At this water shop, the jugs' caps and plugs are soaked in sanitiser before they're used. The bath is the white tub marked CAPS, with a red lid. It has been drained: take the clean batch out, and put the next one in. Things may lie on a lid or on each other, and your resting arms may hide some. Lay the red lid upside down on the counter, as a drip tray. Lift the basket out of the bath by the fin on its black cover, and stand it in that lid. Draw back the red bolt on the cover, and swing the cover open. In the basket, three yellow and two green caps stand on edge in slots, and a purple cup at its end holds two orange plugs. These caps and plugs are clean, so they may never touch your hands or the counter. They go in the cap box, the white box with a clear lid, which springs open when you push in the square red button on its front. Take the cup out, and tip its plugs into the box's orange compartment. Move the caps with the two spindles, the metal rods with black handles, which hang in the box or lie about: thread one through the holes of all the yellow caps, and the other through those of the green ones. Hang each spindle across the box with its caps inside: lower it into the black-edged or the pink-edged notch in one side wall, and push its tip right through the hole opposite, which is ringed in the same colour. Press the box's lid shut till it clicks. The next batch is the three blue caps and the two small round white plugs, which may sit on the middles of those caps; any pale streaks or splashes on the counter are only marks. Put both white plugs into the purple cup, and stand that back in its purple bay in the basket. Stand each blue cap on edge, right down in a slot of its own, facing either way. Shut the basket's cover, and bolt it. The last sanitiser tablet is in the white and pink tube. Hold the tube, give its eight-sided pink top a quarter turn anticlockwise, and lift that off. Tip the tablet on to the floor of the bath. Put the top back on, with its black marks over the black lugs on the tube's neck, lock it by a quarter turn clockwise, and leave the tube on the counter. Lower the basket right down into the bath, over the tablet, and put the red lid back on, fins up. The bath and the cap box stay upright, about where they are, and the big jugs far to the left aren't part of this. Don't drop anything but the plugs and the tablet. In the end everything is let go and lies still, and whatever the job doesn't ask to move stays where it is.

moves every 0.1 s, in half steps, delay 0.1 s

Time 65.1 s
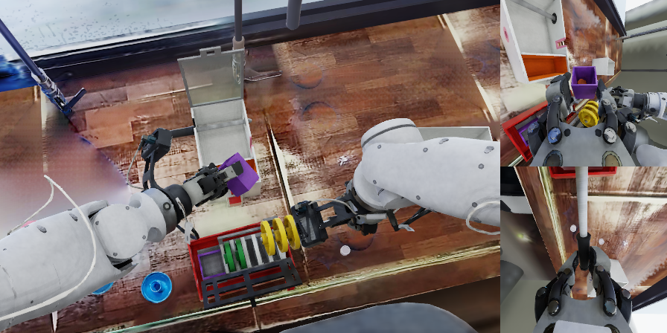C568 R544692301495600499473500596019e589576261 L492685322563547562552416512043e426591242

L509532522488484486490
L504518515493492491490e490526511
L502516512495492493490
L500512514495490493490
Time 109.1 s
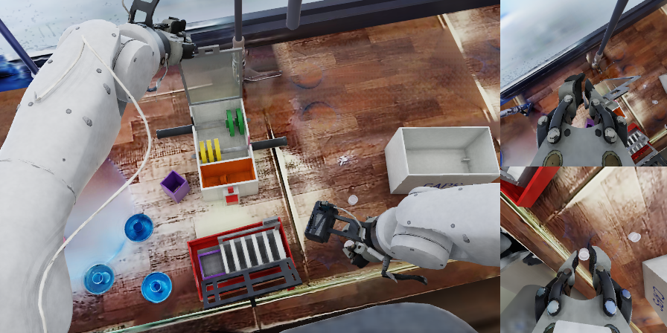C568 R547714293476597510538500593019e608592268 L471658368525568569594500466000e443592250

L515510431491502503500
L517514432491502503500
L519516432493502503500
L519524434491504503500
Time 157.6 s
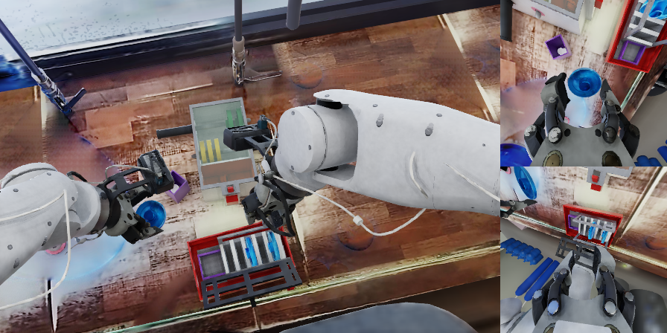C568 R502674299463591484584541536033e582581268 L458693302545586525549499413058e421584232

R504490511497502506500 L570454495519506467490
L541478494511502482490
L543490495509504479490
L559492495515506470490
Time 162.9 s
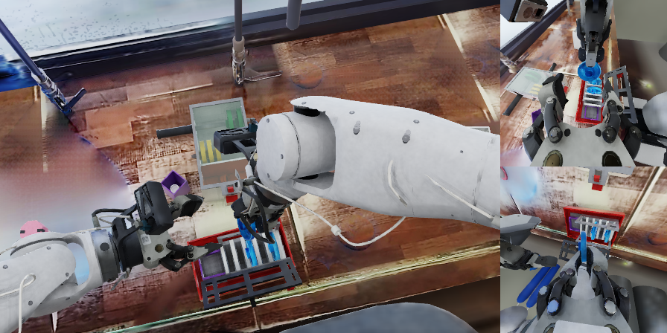C568 R497679293478597491592524531008e571580266 L482673293587531538540497409046e402598219

R465538464511506471492 L430508519481488527476
R467542466510504473492 L429512525479488531488
R470546469508502477492 L431514526477488533500
R479552478504502485492 L438516531479486533500
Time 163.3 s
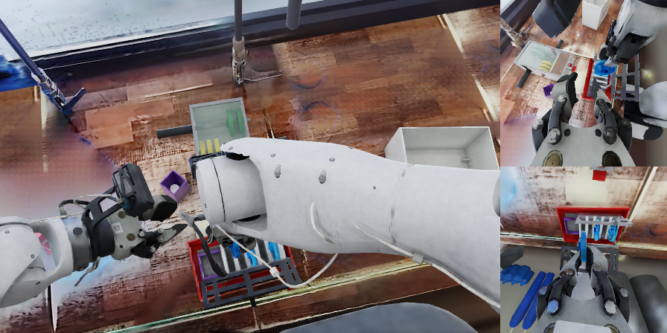C568 R491686287496600499596504528008e557581263 L468676297575554537549492413023e406589217

R486556486504502490492 L442518533479486533500
R495536493 L450522535477488533500
R501514496 L453524539477488533500
L459526542477488533500
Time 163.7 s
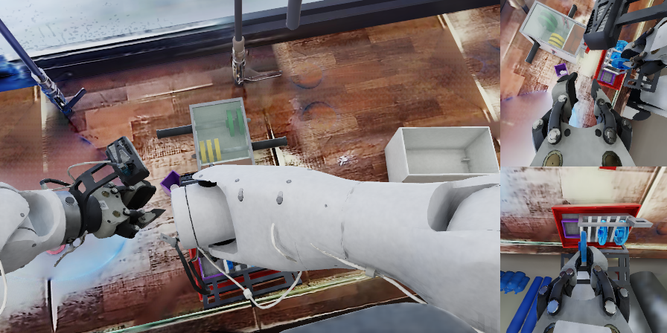C568 R489693285500600500596500527008e550585263 L457681306555577532560491421023e418582225

L463530543477488533500
L465532545477490533500
L465534545477490533500
L475536545477488533500
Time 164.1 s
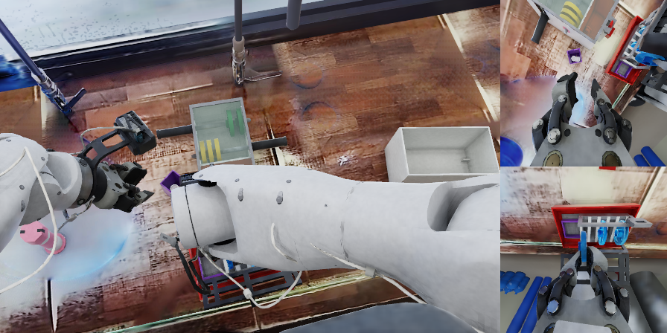C568 R489693285500600500596500527008e550585263 L451686313536590523568492427023e430581235

L485538542477488531500e557538564
L502542541477488531500e557550564
L518546541477488531500
L531548533480492525500
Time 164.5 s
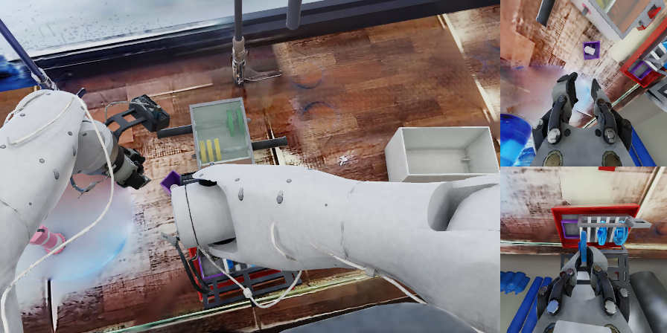C568 R489693285500600500596500527008e550585263 L449693321513599509576496435023e442589247

L528546525487494518500
L520538517490496513500
L513522510493498507500
L509520506
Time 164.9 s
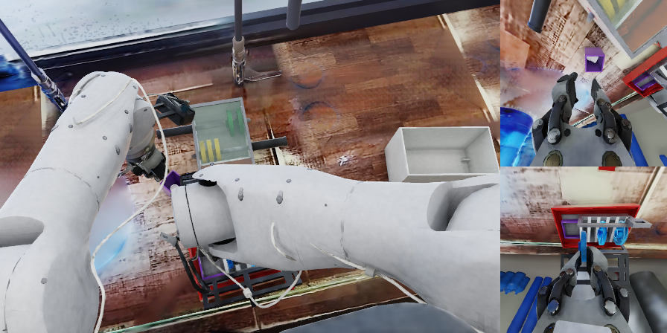C568 R489693285500600500596500527008e550585263 L454701325503600501578499438023e450599255

L506520503499500504500
L506522501
L506518503498500502500
L502514502
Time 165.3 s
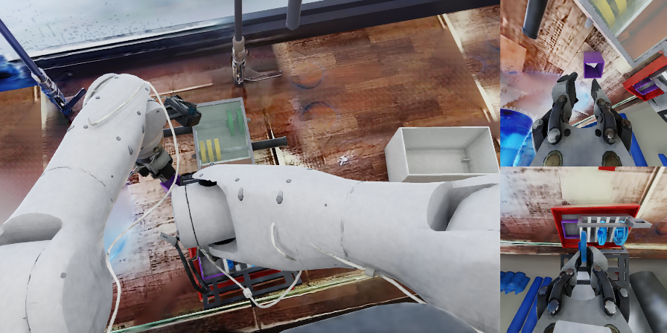C568 R489693285500600500596500527008e550585263 L455704326502600501578499438023e451602256

L502514500498498502500
L504512499
L504512499
L504512501
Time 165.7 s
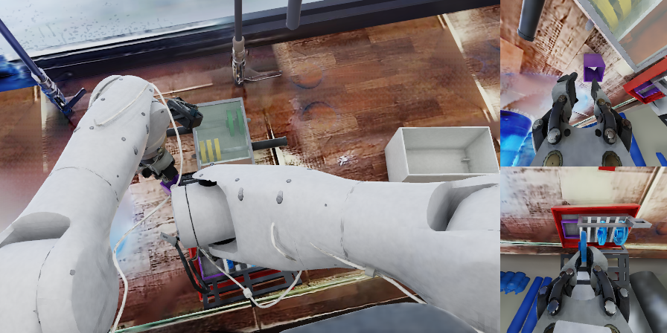C568 R489693285500600500596500527008e550585263 L455707326501600500579499438023e452604257

L502508500
hold
hold
hold
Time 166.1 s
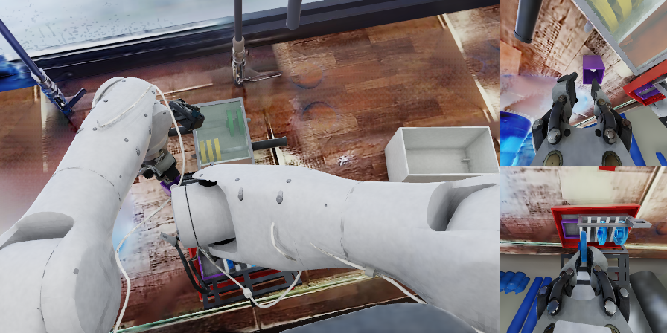C568 R489694286500600500596500527008e549586264 L456708326501600500579499438023e452607258

R502516500 L500520502
R506532501 L501540504500502502500
R506542499 L500536502
R505544497 L498520500
R503544496 L496506501500500500477
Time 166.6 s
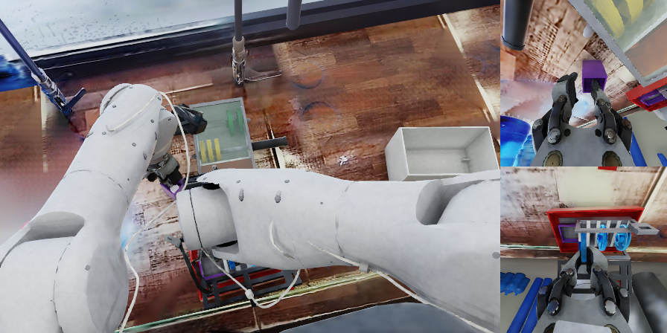C568 R490701286500600501596500527008e548589266 L456713327501600500578499438018e453609259

R503542496 L498502500500500500477
R500530498 L498500500500500502488
R500518500e503518517
R500506502500500500514e506512513
